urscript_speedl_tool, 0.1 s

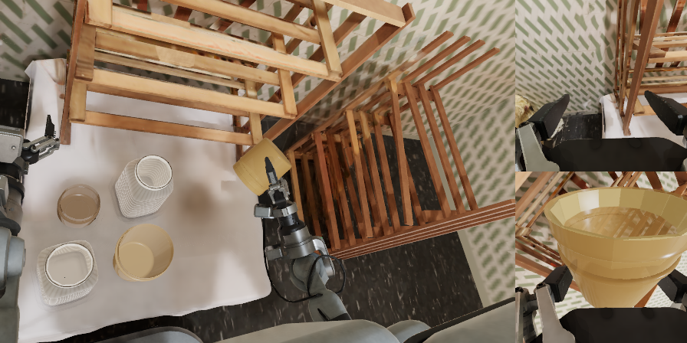R 402 703 397, -47 -24 85, -51 -71 -49, 96. L -117 723 383, -10 29 95, 100 1 10, 100. Camera 1028, 43 81 40, 88 -47 0

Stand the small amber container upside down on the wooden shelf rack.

speedl(in_tool([-0.174, -0.001, 0.153, -0.43, -0.10, -1.27]), a=5) # right
rq_move(115) # right
speedl(in_tool([0.000, 0.000, 0.000, 0.00, 0.00, 0.00]), a=5) # left
rq_move(0) # left
